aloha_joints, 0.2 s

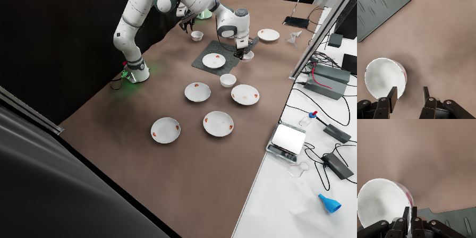R joints 32 42 3 -91 13 147 41, 617 -71 91, 12 29 -95, -29 -90 -31, 7. L joints -50 15 -33 -127 21 127 -66, 104 39 114, 11 19 -98, -51 -83 -22, 44. Camera 850 -1139 860, -36 42 -83, 83 55 -8
[-0.873, 0.270, -0.576, -2.210, 0.364, 2.222, -1.145, 0.50, 0.567, 0.725, 0.053, -1.585, 0.224, 2.567, 0.711, 0.07]

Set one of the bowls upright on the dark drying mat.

[-0.876, 0.269, -0.563, -2.228, 0.382, 2.195, -1.193, 0.50, 0.565, 0.719, 0.051, -1.587, 0.224, 2.563, 0.710, 0.00]
